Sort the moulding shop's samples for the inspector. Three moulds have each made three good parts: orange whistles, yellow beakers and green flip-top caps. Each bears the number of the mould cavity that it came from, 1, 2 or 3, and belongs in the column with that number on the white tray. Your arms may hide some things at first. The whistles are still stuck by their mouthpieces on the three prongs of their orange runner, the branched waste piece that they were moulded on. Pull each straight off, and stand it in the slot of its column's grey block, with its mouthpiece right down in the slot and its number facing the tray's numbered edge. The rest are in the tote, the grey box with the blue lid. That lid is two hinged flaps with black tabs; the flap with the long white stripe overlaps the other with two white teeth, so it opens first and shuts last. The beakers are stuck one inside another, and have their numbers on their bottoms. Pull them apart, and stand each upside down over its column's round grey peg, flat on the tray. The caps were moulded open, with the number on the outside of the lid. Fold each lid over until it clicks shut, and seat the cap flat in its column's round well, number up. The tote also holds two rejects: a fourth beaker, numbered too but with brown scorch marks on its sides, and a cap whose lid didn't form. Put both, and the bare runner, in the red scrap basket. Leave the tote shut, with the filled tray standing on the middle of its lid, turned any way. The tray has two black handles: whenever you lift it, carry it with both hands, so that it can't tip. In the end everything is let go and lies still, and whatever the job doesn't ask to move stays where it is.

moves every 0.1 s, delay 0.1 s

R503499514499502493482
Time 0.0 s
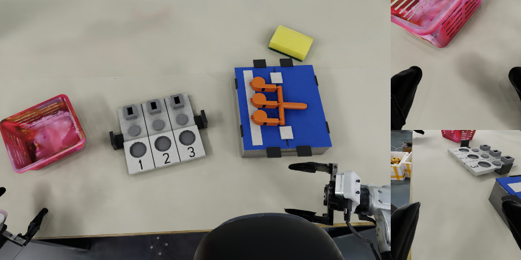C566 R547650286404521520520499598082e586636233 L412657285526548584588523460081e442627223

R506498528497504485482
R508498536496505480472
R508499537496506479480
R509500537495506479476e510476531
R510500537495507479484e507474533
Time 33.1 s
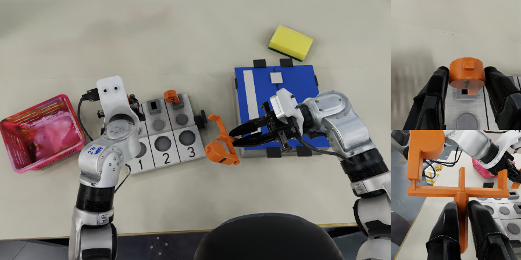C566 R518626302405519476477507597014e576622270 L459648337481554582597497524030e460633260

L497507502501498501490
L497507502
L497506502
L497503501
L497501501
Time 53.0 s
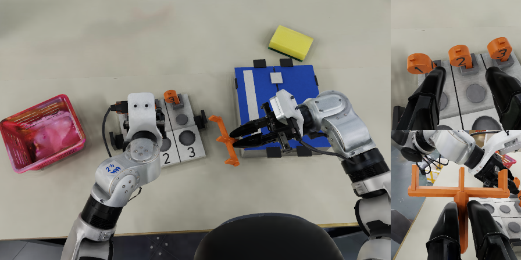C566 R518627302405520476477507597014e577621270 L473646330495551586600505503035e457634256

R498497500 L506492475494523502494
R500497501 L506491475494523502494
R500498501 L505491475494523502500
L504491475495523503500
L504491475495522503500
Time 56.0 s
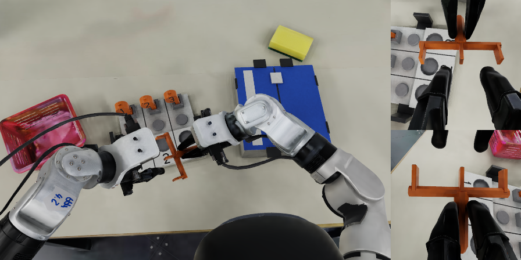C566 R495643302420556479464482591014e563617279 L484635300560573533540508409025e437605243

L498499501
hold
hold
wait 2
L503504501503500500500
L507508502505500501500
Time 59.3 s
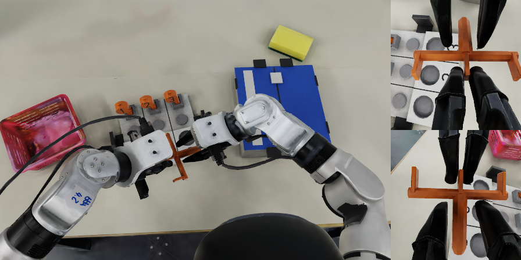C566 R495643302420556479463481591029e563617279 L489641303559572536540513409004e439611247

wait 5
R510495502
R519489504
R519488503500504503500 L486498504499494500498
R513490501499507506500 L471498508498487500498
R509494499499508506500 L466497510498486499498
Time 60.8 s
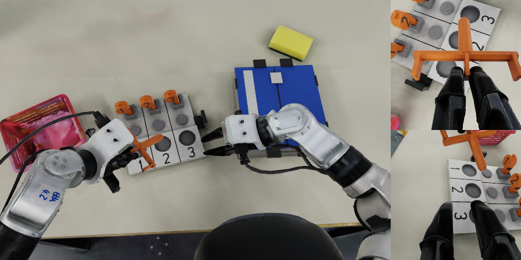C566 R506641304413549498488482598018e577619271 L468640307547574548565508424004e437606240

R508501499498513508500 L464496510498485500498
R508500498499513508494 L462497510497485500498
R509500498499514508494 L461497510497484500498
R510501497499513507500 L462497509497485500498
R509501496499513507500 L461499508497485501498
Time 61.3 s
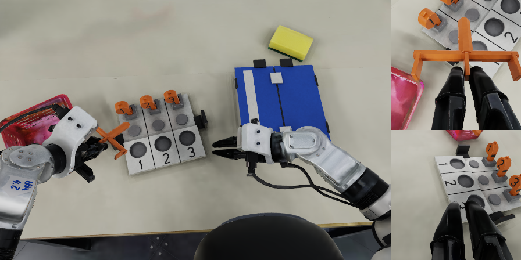C566 R511644304410542514509485599009e583622264 L453639310537575554579505439004e436605240

R511502496499514508500 L459499509496484501498
R510502495499513508500 L461500508496485501498
R510501495500513508491 L460502507495484501498
R512502495500514508491 L458504505495483501498
R511502495500513507500 L460503505495484501498
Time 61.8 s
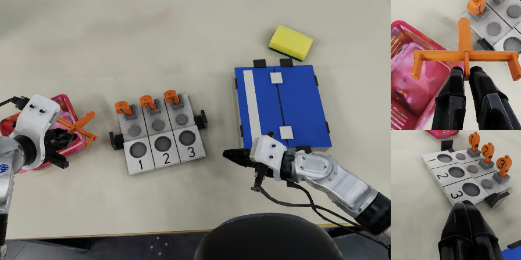C566 R516647303412535532531490595000e588624255 L437638314525577559591502458004e437604243

R511502495500514507500 L459504504495484501498
R512503494499515508500 L457503505494483502498
R512504494499513507500 L459504503494485502498
R514504494499515508500e501509474 L463513501494486502498
R517507493499518509500e500510470 L465521500494488502498
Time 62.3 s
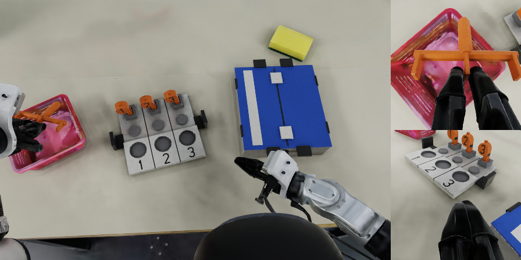C566 R522650301419529550552496586000e591626245 L421637317512579560598500480004e440604251

R519509493499520509500 L477516499496492502498
R519507495500520509500 L486508496497496503498
R518508495500520509500 L494503496498499503498
R519509495499520509500 L497501498
R519510496499520508500 L497501498
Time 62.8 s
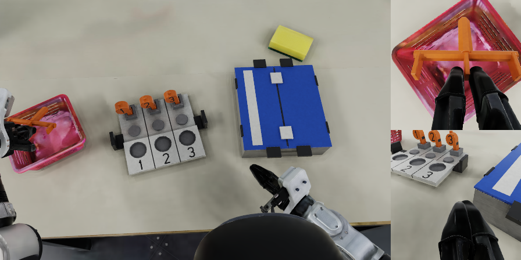C566 R532655299437521575577509563000e590631233 L415642317507581558599499488004e442605255

R518510497498520508500 L497501498
R511506497499513506500 L498501498
R510506498499512505500 L498500499
R510507499498512505500
R509508498498512505500
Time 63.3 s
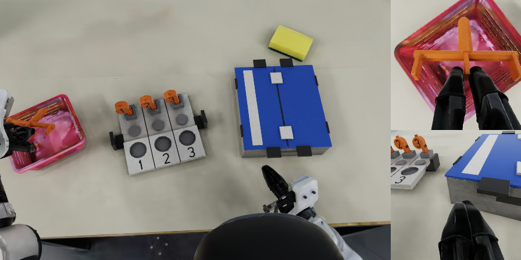C566 R538658301453517587588517544000e586634227 L414642316506582557599501488004e442605255

R506506497498507503500
R504505496498506503500
R504505496498507503500
R506506497498509504500
R506506497498509504500
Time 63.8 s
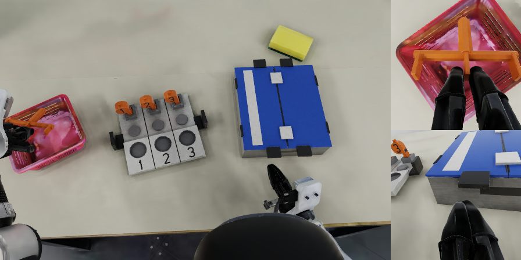C566 R541659302465517592592523531000e584637225 L414642316506582557599501489004e442605255

R505506496498507503500
R502505495499504502500
R499504495
R498503494
R497502494
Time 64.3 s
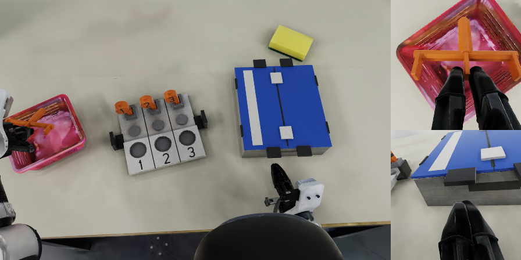C566 R543661303473517595594526522000e582638224 L414642316506582557599501489004e442605255

R497502494
R497502494
R497501495
R496500496
R498500498
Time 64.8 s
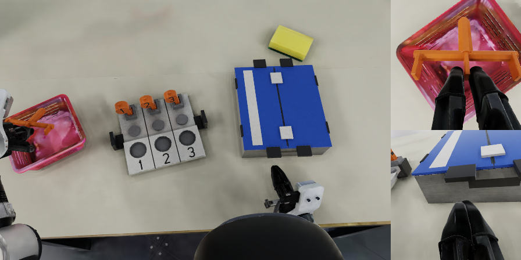C566 R543661302473517595594526522000e582638223 L414642316506582557599501489004e442605255

hold
hold
hold
R500500510 L502512499
R501499521 L503523499
R502497522 L505529501
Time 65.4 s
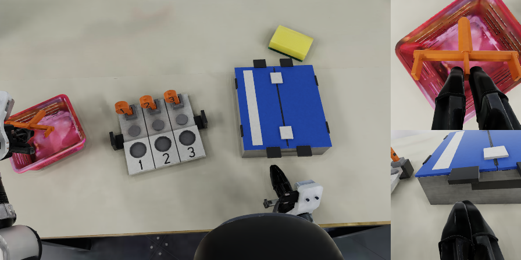C566 R542660303472516595594526524000e582638224 L413645315505583555599502489004e442606255

R504495516 L505527504503501498498
R503484509 L502523503
R503472506 L500520502
R496464503 L499510501
R491457503 L499504500
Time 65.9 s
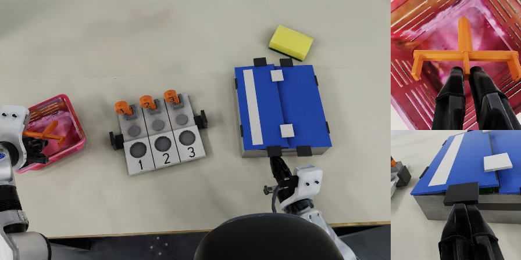C566 R542656308472520594594525523000e583638229 L415656316506582556599501488004e442612254

R482460503 L499500500500499500518
R476463503 L499500500500499500518
R469472501 L499500499500499500512
R464483499
R466494498 L500486497
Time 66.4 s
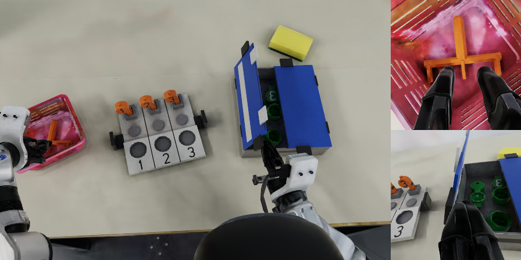C566 R533641309473517595594527522000e583638235 L415657316506582557599501488020e442612254

R472500498 L499474495
R479502499 L500470494
R487502500 L504482497
R491502501 L503485498
R493502501 L502484498
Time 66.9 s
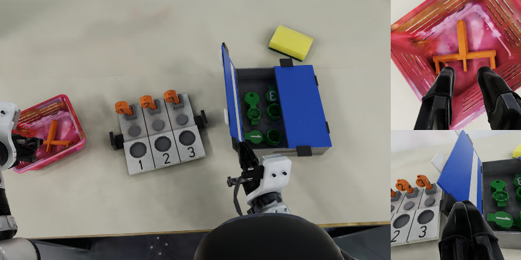C566 R523640307472518594594527523000e576643240 L414648314505582556599501489020e440608251

R493502501 L500483497
R494501501 L501487497
R495500501 L501489499
R496500501 L501490499
R496500501 L500491498
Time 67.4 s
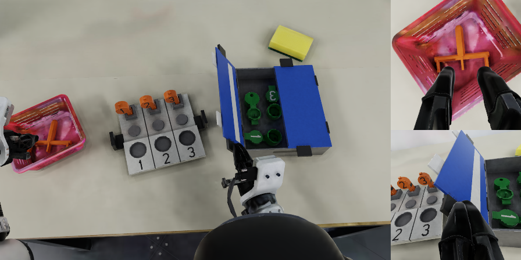C566 R521641307472518594594527523000e574644241 L414642313506582557599501489020e440605250

R495500502 L499492497
R495499502 L499492498
R497499502 L499495498
R497500501 L499498498
R497499501
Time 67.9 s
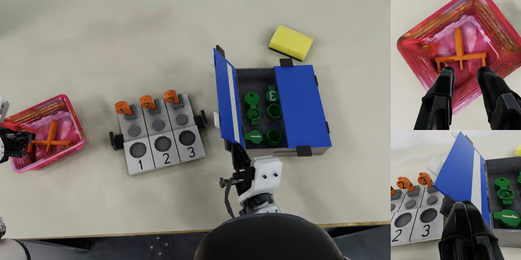C566 R520641307473518595594526522000e574644241 L414639313506582557599501489020e439604250

R497499500
R496500500
R497500500
R497500500
hold
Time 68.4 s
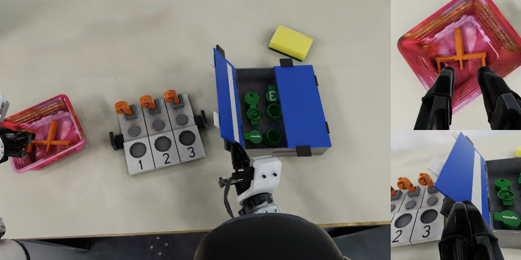C566 R520641308473517595594526522000e573644241 L415639313506582557599501489020e439604250

hold
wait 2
R504497492
R508495485
R520501481499502499500
R531506483499505497500
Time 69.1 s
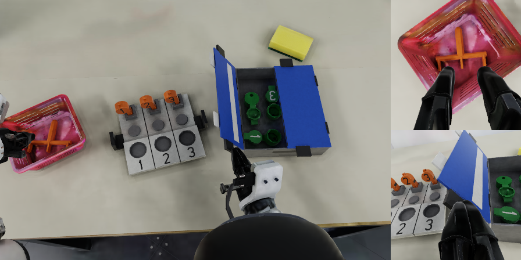C566 R521642303471520594594525524000e577642238 L414639312506582557599501489020e439604250

R538510491501507496500
R540509499502507496500
R542511504502508495500
R532508505502507496500
R532508504502506496500
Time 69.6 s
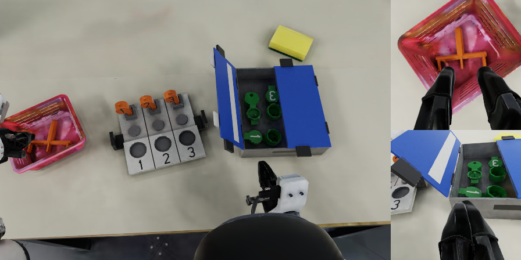C566 R535649301478524595597518518000e584637229 L414639312506582557599501489020e439604250

R536512504501507495500
R543515503501508493500
R532509504501506496500
R533510503501506495500
R537512503501507495500
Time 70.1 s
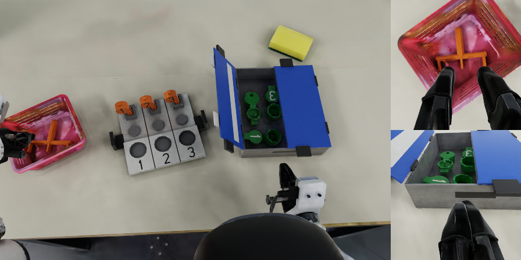C566 R547656302486525596599511512000e587633225 L414639312506582557599501489020e439604250

R544516502500508493500
R535510502501506495500
R521503512501505497500
R511498523501503499500
R508494522501503499500
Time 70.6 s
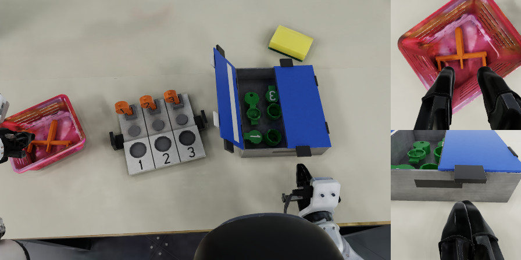C566 R557661305492526596600505507000e588632225 L414639312506582557599501489020e439604250

R509493514500503499500
R509481507500503500500
R508469504501503500500
R513461503501503500500
R517456504503503500500
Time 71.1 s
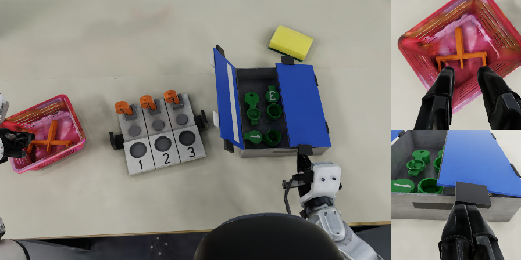C566 R558654309492529595600504508000e591628229 L414639312506582557599501489020e439604250

R526458504503503501500
R531461505504504501500
R537467506504504501500
R541470507505504501500
R543478507505504501500e503485489
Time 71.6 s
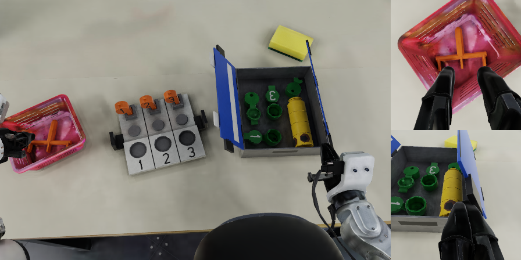C566 R567645309492530595600505507000e596618228 L414639312506582557599501489020e439604250

R543484507505504500500e500493491
R537490507505503499500
R532495505504503498500
R522494504504503499500
R515493503503503499500
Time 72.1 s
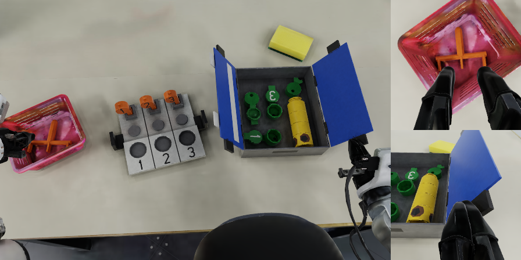C566 R580643311492528596600506506000e596614224 L414639312506582557599501489020e439604250

R507489499503503499500
R504487496503504499500
R503487497503503499500
R504486497503503499500
R506489495503503498500
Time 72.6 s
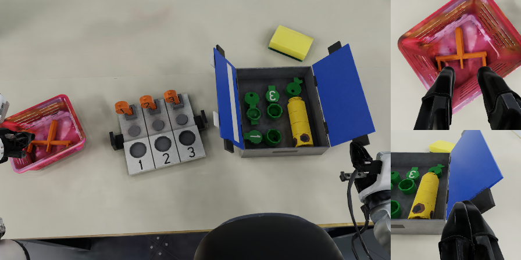C566 R579643309492528596600507506000e596614223 L414639312506582557599501489020e439604250

R506489494503502498500
R506488496504502498500
R506489495504502498500
R506489495504502498500
R506489497504502498500
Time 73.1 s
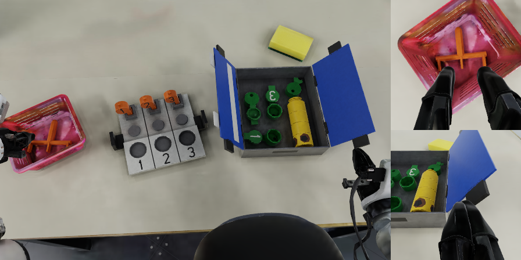C566 R580642305494529596600507505000e596612220 L414639312506582557599501489020e439604250

R505489500504501498500
R505490502503501498500
R506492502503502497500
R506492502502502497500
R506493502502502497500
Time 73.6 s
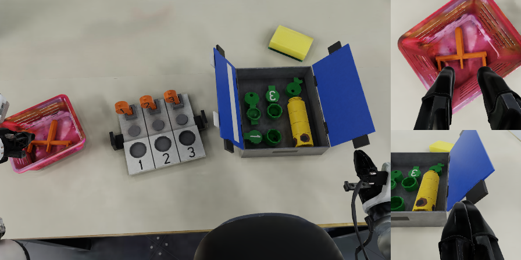C566 R580641304493527596600507505000e595611218 L414639312506582557599501489020e439604250

R505494502502501498500
R503496501
R503498501
hold
hold
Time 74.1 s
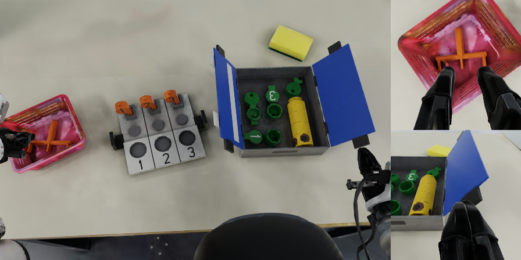C566 R581640305495526597600505504000e596611219 L414639312506582557599501489020e439604250

hold
hold
R487496506496499500540
R474491511492497500540
R470491511490496501532
R475501516487499500522
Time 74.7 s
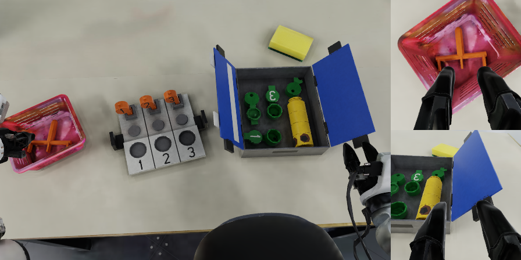C566 R576637307492530595600503507036e597608223 L414639312506582557599501489020e439604250

R478511524484501499513
R484516519485501499506
R493530514480504499500
R493535516477505497500
R491535520475505496500
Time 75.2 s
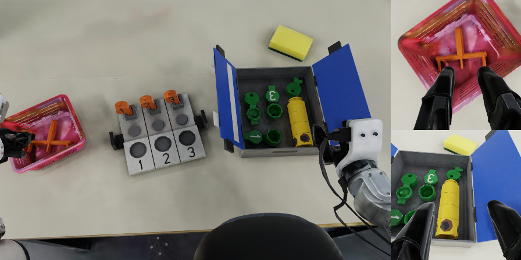C566 R565636318492544590600502508053e597605240 L414639312506582557599501489020e439604250

R495544513472505494500
R501535505478503495500
R502525505482503495500
R501518507485503496500
R497513509486502497500
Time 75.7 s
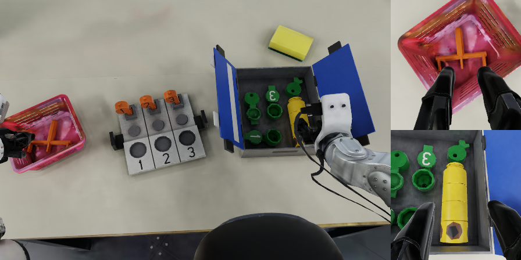C566 R561648326500569573600496504053e592613256 L414639312506582557599501489020e439604250

R501511505490502497500e489510516
R501508504491501498500e489510514
R500503506493501498500
R503500508494502497500
R500501508495501498500
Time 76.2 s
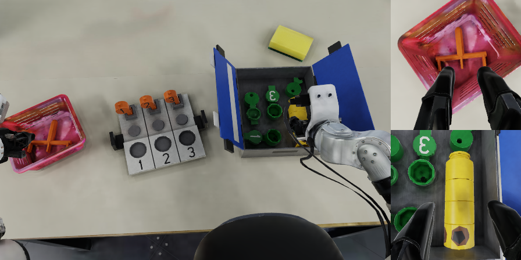C566 R561652327504578563600494502053e586616263 L414639312506582557599501489020e439604250

R499504506493501498500
R498503506494501498500e487504514
R498501504496500499500e490505509
R499497503
R503494503
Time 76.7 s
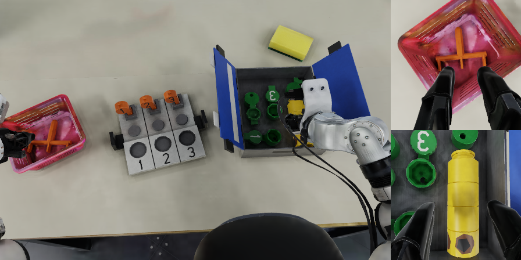C566 R561655329507583555600492501053e582617268 L414639312506582557599501489020e439604250

R499495503
R498495503
R497495503
R497497502
R498498501
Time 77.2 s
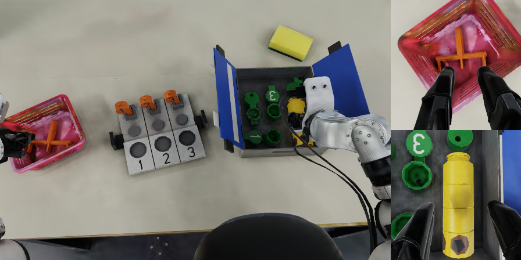C566 R561654329507583556600491501053e582617268 L414639312506582557599501489020e439604250

hold
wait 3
R501509503
R503518505500501500500
R506524507
R507526506
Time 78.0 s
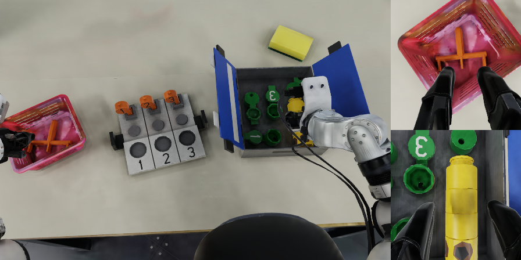C566 R560656331506582557600492501053e581618268 L414639312506582557599501489020e439604250

R506522505
R505519504
R505512501
R504508499
R503505498
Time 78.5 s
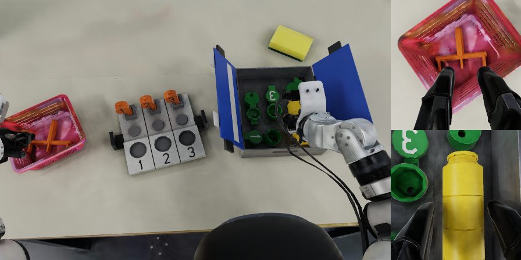C566 R561663333507582556600492500053e579620269 L414639312506582557599501489020e439604250

R503504498
R502504498500501499460
R502503498500501499460
R502502499500500499461
R501502499499500500460
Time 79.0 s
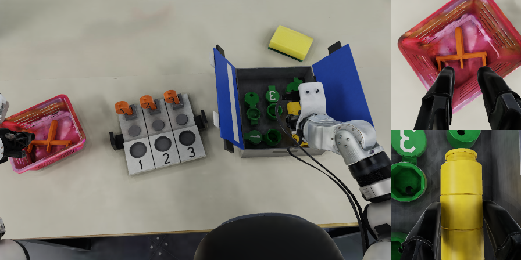C566 R562664333507582557600492500041e579620269 L414639312506582557599501489020e439604250

R501502499499500500460
R502502499
R501502499
R501502499
R501502499
R501490499
R501479499500500499490
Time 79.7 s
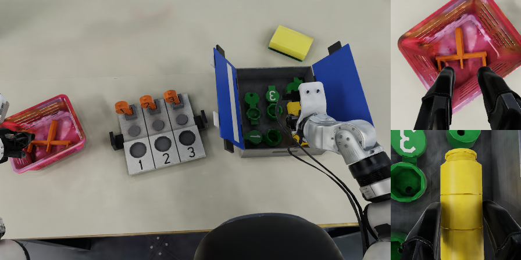C566 R562664333507582556600491500041e580620268 L414639312506582557599501489020e439604250

R495471498505497501490
R488464501511495505490
R483464499516492506490
R481466498518490507490e512507481
R480467498519490507490e511508481 L514494497501506497508
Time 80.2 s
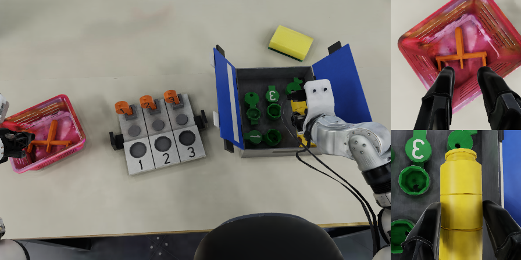C566 R561655331503577564600492505041e584619265 L414639312506582557599501489020e439604249

R482468498518490506490 L528489494503511495508
R485473498516492505490 L536485494504514494505
R485475497516493504490 L541481497506515493508
R485474496516493505490 L542479497507515492508
R486474495516493504490 L539481496506514493500
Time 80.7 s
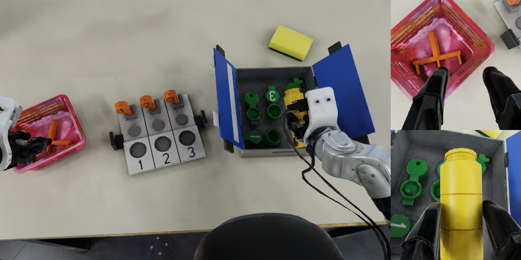C566 R555646328489562578599497516041e588622257 L425636310520580557596495473033e437602244

R485474494517493505490 L540479497506515492508
R484474492518493505490 L541478496506515492507
R484475492517494505490 L538480495506514493500
R483475490517494504490 L539480494506515493500
R481477488517494505490 L539478495506515493500
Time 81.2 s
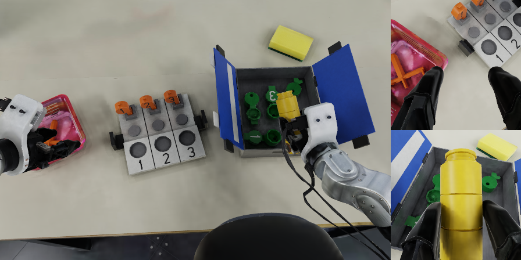C566 R549640323477545586597500526041e591624249 L442630308539574556588489454041e437600239

R481479487516494505490 L537479495506514493500
R480479486517494505490 L537480493505514493500
R478480484518493505490 L539480492505515493500
R478482483516493505490 L537483492504514493500
R476484482516493504490 L537483492505514492500
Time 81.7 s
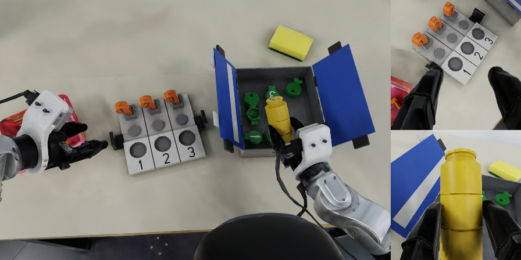C566 R541635316467525591594501534041e590629242 L458622306556565551574486435041e437600239

R473486480516493505490 L538483491504514492500
R473488479515493505490 L536483492504514493500
R472488479516493505490 L536484491503514493500
R470489478516493505490 L537488490502514493500
R470491479515493505490 L535488490502514493500
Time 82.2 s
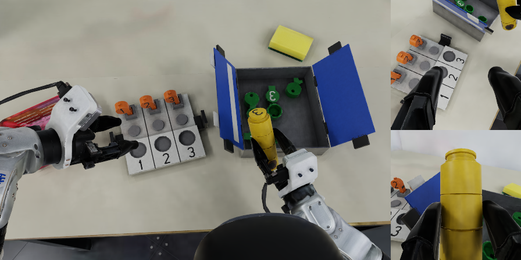C566 R531632308458503591591499542041e586635236 L475614304572556541557486419041e437601243

R467494480515494505490 L534494494501511495500
R462494480516493506490 L534500498500509496500
R466495482514494505490 L528503499500507497500
R464494487515494505490 L515504499499503498500
R462494492515494505490 L505502500
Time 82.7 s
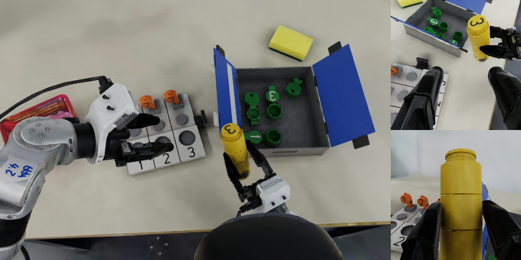C566 R518630301452482586588496548041e578642234 L489612303581550531543486411041e439604250

R463495494514494505490 L502499500
R470497498510495504490
R475497501508496504490 L502499500
R479495502507497504490 L502499500
R483496501506498504490
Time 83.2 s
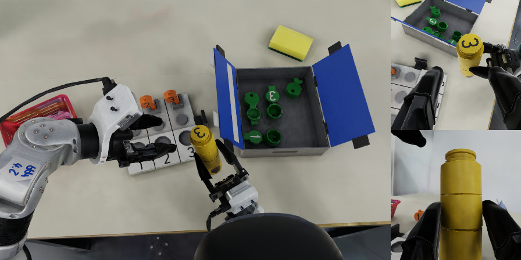C566 R505630301449465579585492552041e568647240 L490612303581550531543485411041e439604250

R485496500505498504490
R487495499504498504490
R488495498504498503490
R489494498503497503490
R489494498503497504490
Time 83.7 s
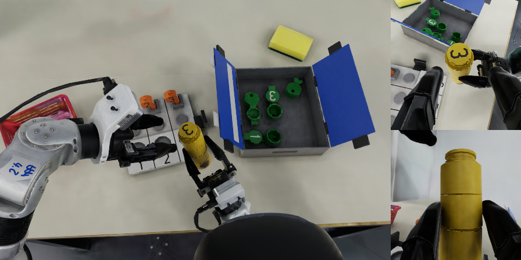C566 R500630303449460576585490551041e562648244 L490612303582549531543485411041e439605250

R489494498503497504490
R491494496503498504490
R494494495502498503490
R495493495502498503490
R496493495501498503490
